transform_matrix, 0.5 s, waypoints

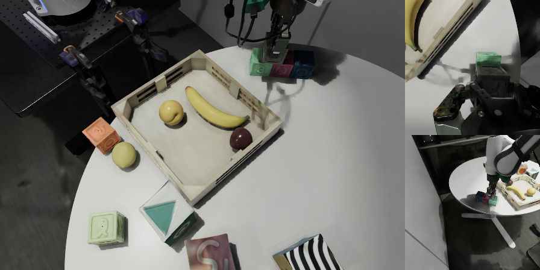R 565 231 85, 0 -2 -100, -60 80 -1, 54. Camera 764 -264 571, -30 34 -89, 75 66 0
matrix: -0.799 -0.601 -0.004 0.565 -0.601 0.799 -0.016 0.231 0.013 -0.010 -1.000 0.085; gripper: 0.054

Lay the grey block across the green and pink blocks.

matrix: -0.799 -0.601 0.000 0.567 -0.601 0.799 -0.004 0.233 0.003 -0.003 -1.000 0.079; gripper: 0.070
